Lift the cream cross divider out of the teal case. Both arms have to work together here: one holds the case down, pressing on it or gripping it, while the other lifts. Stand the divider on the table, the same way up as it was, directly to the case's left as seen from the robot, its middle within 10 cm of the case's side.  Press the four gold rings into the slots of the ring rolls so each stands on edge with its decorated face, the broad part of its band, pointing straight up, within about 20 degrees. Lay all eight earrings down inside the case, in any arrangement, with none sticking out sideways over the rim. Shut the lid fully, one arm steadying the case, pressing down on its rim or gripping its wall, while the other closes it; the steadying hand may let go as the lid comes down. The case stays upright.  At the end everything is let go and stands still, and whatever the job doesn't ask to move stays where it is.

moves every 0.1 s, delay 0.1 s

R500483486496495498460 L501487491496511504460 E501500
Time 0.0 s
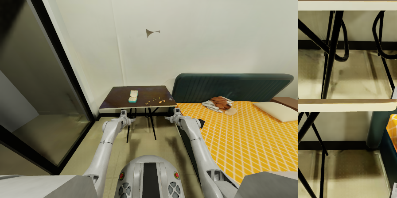C532 R557658409502566575600495503109e551604263 L444664404503565576600497498109e428602260 E500533

R499466473491489496460 L502474482493523508460
R501456468489487495460 L496466480492527511460
R504456469494486496460 L492466480492526512460
R503471483495493497460 L490478490496515508460
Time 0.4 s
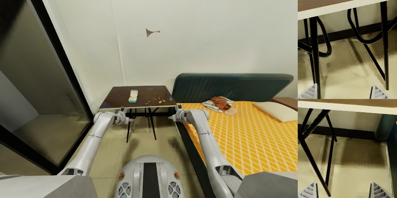C532 R555643399491572568598493520042e561603266 L447653397519574565594505466043e413595265 E500533

R508475479490495494460e601462532 L489477491496515508469
R510464469485492492472e610441545 L501473482492523509485
R516448457482488490493e620419550 L492463483493526512500
R522436444480485488500e623398551 L488460485493525512500
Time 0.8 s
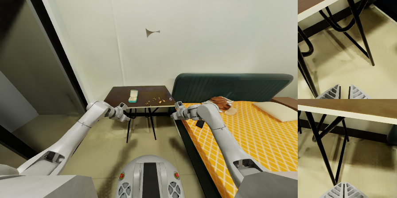C532 R550639396486575564595493529000e580597271 L448645390528582550578510439010e396577275 E500533

R529426434477483487500e621379551 L489459486494526512500
R536419426475482486500e615361547 L489456490495526511500
R544413422474482485500e606343541 L490455490494526511500
R553407421474483484500e593330532 L491453492495526511500
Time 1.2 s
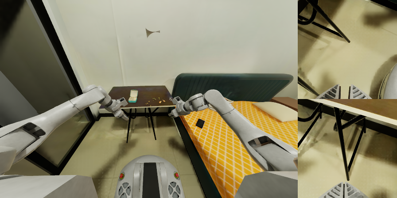C532 R541628384479584550586491550000e599578283 L448633380530592525547509412010e387550286 E500533

R562402426476487485500e576320518 L493450494496526510500
R561399431478490488500e557317503 L496453492495526510500e506433522
R554402433479492491500e542324489 L498461493496522508500e508430519
R549404434480494494500e530332480 L497457500499518506500e510432513
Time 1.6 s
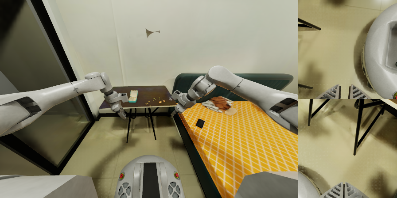C532 R546613371485594532572488569000e612544294 L447621371522598502509500400010e389526295 E500533

R546406436481495495500e521342472 L498457507501515505500
R543407439482496496500e513352467 L501464504500515505500
R540418452487499497500e510379466 L503476503500509502500
R536430465491501498500e508405466 L504482508502503500500
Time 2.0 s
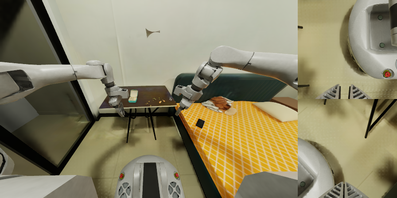C532 R550603359487598518566495575000e615521294 L447612371517599498494499400010e392511299 E500533

R529444479496503499500e506433470 L502495502
R518458494e504460479 L502499499
R504475509504501500500 L501500498
R500494504 L501500498
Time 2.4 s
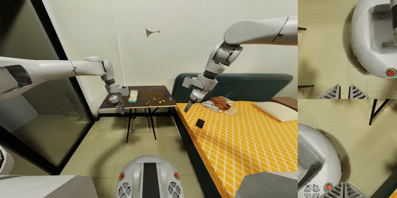C532 R557589354489598514568497574000e617504288 L447611372517599499494500400010e393509299 E500533

R500498502
hold
B505501501
B510502501
B514503500
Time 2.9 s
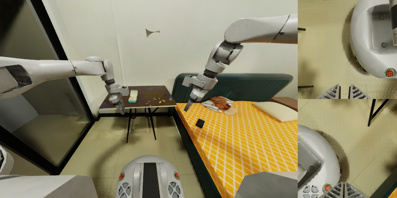C532 R557589354489598514568497574000e616503289 L447611372517598499494500400010e393509299 E500533

B518505500
B520505500
B521506500
B521506500
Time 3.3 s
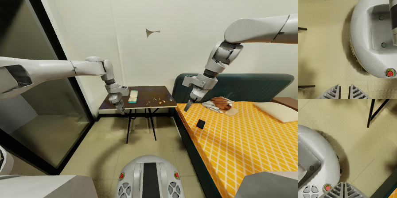C531 R562587359489598514569497572000e620502292 L453609379517598498492500400010e397507307 E500533

B521506500
B521506500
B521506500
B521506500
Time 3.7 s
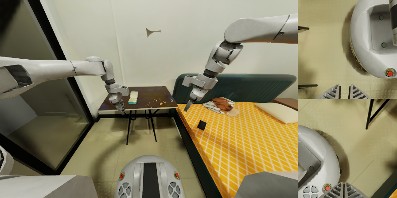C532 R564586361488598514567497574000e624500296 L454607378517598499495500400010e400505304 E500533

B521506500
B521506500
B521506500
B521507500
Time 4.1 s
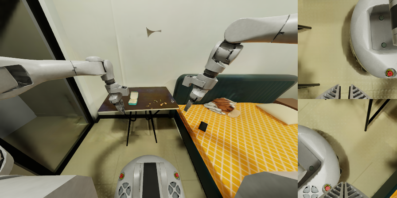C532 R563592355489598514568497574000e622507288 L453614372517598499494500400010e398512299 E500533

B521507500
B521507500
B521506500
B521506500
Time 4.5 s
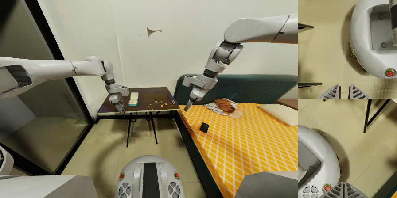C532 R561588359489598514568497573000e620502292 L451610377517598498493500400010e396508304 E500533

B521506500
B521506500
B521506500
B521506500
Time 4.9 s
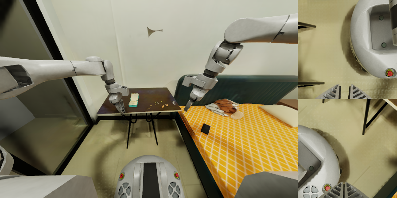C531 R559586360489598515569497573000e617500292 L449607379517598498492500400010e394505307 E500533

B521506500
B521506500
B521506500
B521506500
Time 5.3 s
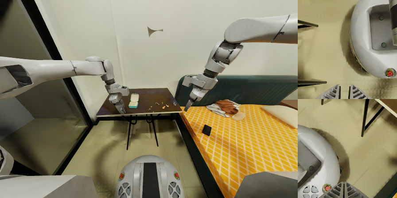C532 R562589360489598514567497574000e622503293 L452610377517598499494500400010e398508304 E500533

B521506500
B521506500
B521506500
B521507500
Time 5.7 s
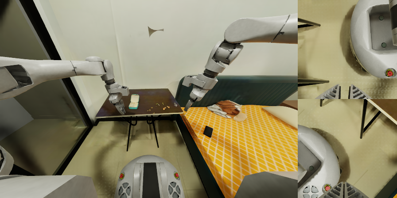C532 R559588359489598514568497573000e619503292 L450610377517598498494500400010e395508304 E500533

B521507500
B521507500
B521506500
B521506500
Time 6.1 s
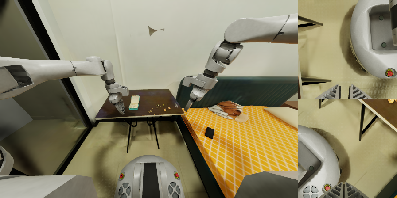C532 R560588357489598514568497574000e620502291 L451610375517598499494500400010e396508301 E500533

B521506500
B521506500
B521506500
B520506500
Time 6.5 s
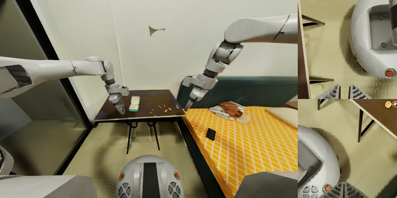C532 R563587360489598514567497574000e622501294 L453608377517598499494500400010e399506304 E500533

B520506500
B521506500
B521506500
B521506500
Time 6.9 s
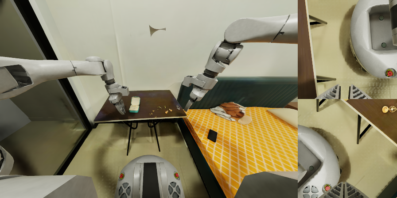C532 R562588358489598514567497574000e622502292 L452609375517598499494500400010e398507302 E500533

B521506500
B521506500
B521506500
B521506500
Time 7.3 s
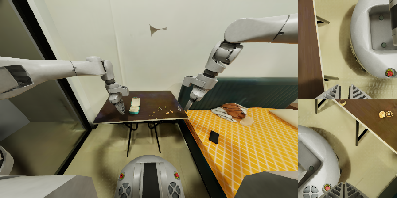C531 R559588361489598514567497574000e619502295 L449610378517598499495499400010e395508305 E500533

B521507500
B521507500
B521507500
B521506500
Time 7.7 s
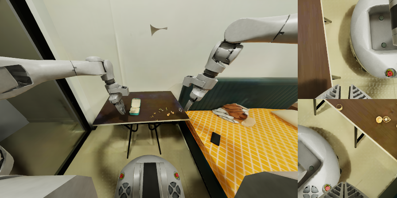C532 R558588356489598514568497574000e617503289 L448610373517598498494499400010e394508300 E500533

B521506500
B521506500
B521506500
B521506500
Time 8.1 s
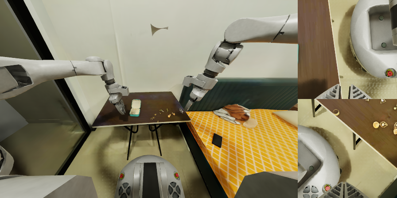C532 R561589357489598514568497574000e620503291 L451611375517598498494499400010e397509302 E500533

B521506500
B521506500
B521506500
B521506500
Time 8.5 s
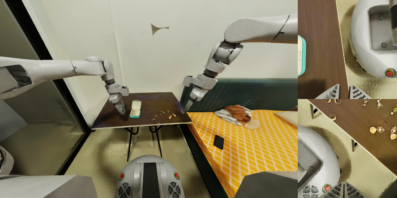C532 R556589358489598514568497573000e615504291 L446611376517598498494499400010e391509303 E500533

B521506500
B521506500
B521506500
B521506500
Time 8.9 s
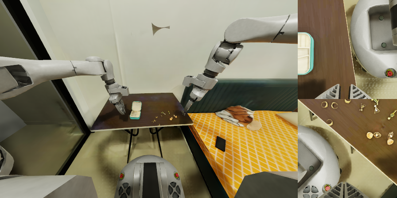C531 R560587359489598514568497573000e619501293 L450609377517598498494499400010e395507304 E500533

B521506500
B521506500
B521507500
B521507500
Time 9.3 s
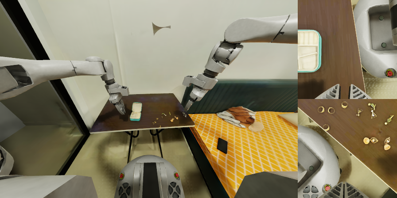C532 R562587359489598514568497574000e622501292 L453609376517598498494499400011e398507303 E500533

B521507500
B521506500
B521506500
B521506500
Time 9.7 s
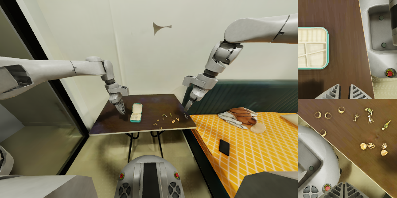C531 R563586359489598514567497574000e623500292 L453608376517598499494499400011e399506302 E500533

B521506500
B521506500
B521506500
B521506500
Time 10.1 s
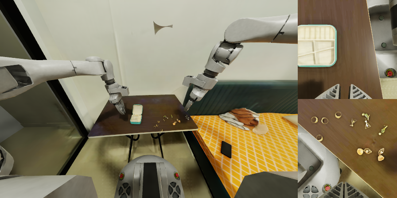C532 R561587357489598514568497574000e620501290 L451609374517598498494499400011e397507301 E500533

B521506500
B521506500
B521506500
B520506500
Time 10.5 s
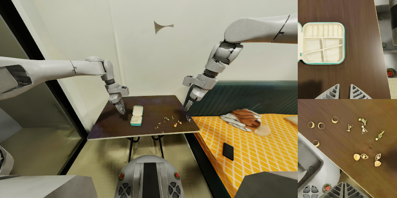C531 R561585360489598514567497574000e620500294 L451607377517598499495499400011e397505303 E500533

B520506500
B520506500
B516505500
B511504500
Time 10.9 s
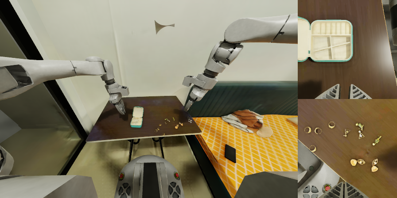C532 R561587361488598514566497575000e622501295 L451608376517598499496499400011e398507302 E500533

B507503500
hold
hold
hold
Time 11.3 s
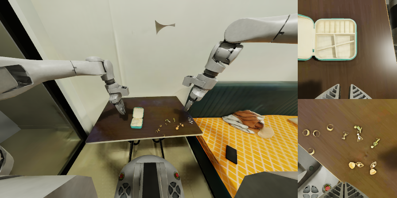C532 R561591354489598514568497574000e621507288 L451612372517598498494499400011e398510299 E500533

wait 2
R481512506503496505500 L505505503501510501500
R462523513506492511500 L511509506502519502500
R451531511505490514500 L514510509503523503500
R451531510505490513500e505522498 L514510509503524503500
R451531510505491513500e503522500 L514510509503524503500
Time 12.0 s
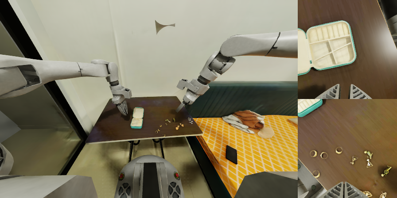C532 R545600361471593521558499581000e623514288 L457617374513599496465501406011e403510304 E500533

R451530510506491513500 L514510509503524502500e523493515
R451532510505490513500 L514512508502524502500e525493515
R451533509505490513500 L517507512503523502500
R452534510505490513500 L516509511504524503500
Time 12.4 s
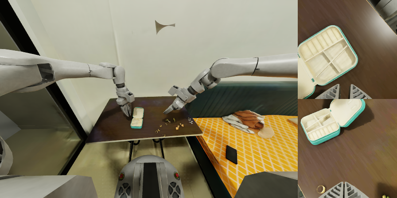C532 R523611368450583525545500590000e622524290 L464621378508600496433502426011e413509310 E500533

R453533509505490513500 L515513507503524503500
R453533509504491513500 L515515506502523502500e530498513
R453534508504491513500 L515515507502523502500e534497513
R452534509505490512500e482542518 L517509510503524502500
